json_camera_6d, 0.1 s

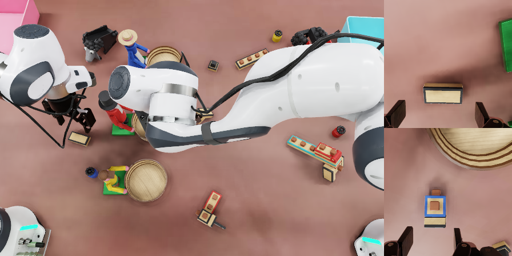R 7 -55 888, 44 10 89, -49 -81 33, 52. L -364 -3 903, -6 59 81, 95 28 -13, 84. Camera 896, -2 -36 -93
{"right": {"position": [0.007, -0.055, 0.888], "rotation": [-0.756, 0.577, 0.309, -0.486, -0.811, 0.325], "gripper": 0.052}, "left": {"position": [-0.364, -0.003, 0.903], "rotation": [0.304, -0.759, 0.576, 0.951, 0.279, -0.135], "gripper": 0.084}}

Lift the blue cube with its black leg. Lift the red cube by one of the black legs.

{"right": {"position": [0.007, -0.055, 0.888], "rotation": [-0.756, 0.577, 0.309, -0.486, -0.811, 0.325], "gripper": 0.051}, "left": {"position": [-0.368, 0.002, 0.898], "rotation": [0.302, -0.759, 0.576, 0.951, 0.277, -0.134], "gripper": 0.084}}
